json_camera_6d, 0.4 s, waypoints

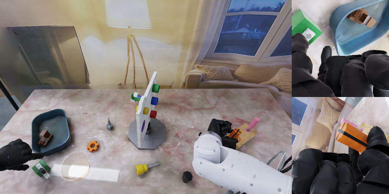R 359 161 656, 86 42 28, -13 73 -67, 20, tips -11 -133 178, -12 -169 181, -18 -134 104, -4 -136 98, 14 -135 95. L -453 257 631, 17 75 63, 51 -62 60, 30, tips 8 133 195, 9 174 183, 1 131 108, 14 131 99, 30 132 94. Camera 720, 0 -71 -71
{"right": {"position": [0.359, 0.161, 0.656], "rotation": [0.485, -0.543, -0.685, -0.134, 0.728, -0.672], "gripper": 0.020, "thumb": [-0.011, -0.133, 0.178], "index": [-0.012, -0.169, 0.181], "middle": [-0.018, -0.134, 0.104], "ring": [-0.004, -0.136, 0.098], "little": [0.014, -0.135, 0.095]}, "left": {"position": [-0.453, 0.257, 0.631], "rotation": [-0.845, -0.218, 0.487, 0.506, -0.620, 0.600], "gripper": 0.030, "thumb": [0.008, 0.133, 0.195], "index": [0.009, 0.174, 0.183], "middle": [0.001, 0.131, 0.108], "ring": [0.014, 0.131, 0.099], "little": [0.030, 0.132, 0.094]}}

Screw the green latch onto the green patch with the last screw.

{"right": {"position": [0.359, 0.161, 0.656], "rotation": [0.486, -0.543, -0.685, -0.134, 0.728, -0.672], "gripper": 0.000, "thumb": [-0.011, -0.133, 0.178], "index": [-0.012, -0.169, 0.181], "middle": [-0.018, -0.134, 0.104], "ring": [-0.004, -0.136, 0.098], "little": [0.014, -0.135, 0.095]}, "left": {"position": [-0.444, 0.270, 0.626], "rotation": [-0.807, -0.347, 0.478, 0.586, -0.571, 0.575], "gripper": 0.033, "thumb": [0.008, 0.133, 0.195], "index": [0.010, 0.173, 0.183], "middle": [0.001, 0.131, 0.108], "ring": [0.014, 0.131, 0.099], "little": [0.030, 0.132, 0.094]}}
